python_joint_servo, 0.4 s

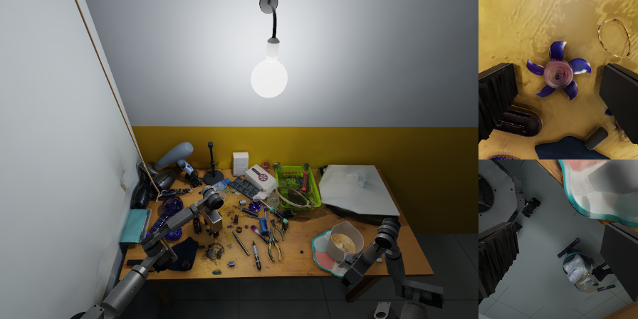R joints 130 -46 -70 -112 81 148 10, 281 -448 115, 0 1 -100, 66 -75 0, 72. L joints 6 94 -50 -39 -55 100 2, 522 135 28, 0 0 -100, -82 -58 1, 72. Camera -89 16 1133, 70 -1 -71, 1 -100 2
right.servo_j([2.270, -0.811, -1.225, -1.950, 1.420, 2.582, 0.175])
right.gripper.move(0.072)
left.servo_j([0.108, 1.636, -0.872, -0.677, -0.961, 1.747, 0.036])
left.gripper.move(0.072)

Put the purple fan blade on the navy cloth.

left.servo_j([0.113, 1.640, -0.868, -0.669, -0.957, 1.736, 0.033])
